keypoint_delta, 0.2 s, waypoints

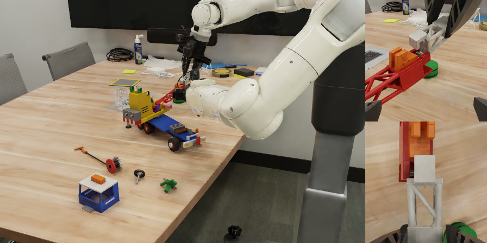R 22 378 1405, -27 96 8, -81 -27 52, 23. L 20 409 1268, -14 26 96, 99 0 15, 70. Camera 529, 0 38 93, 100 1 0

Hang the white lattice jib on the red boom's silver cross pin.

R501502501490496506509503493 L500500500500500500500500500
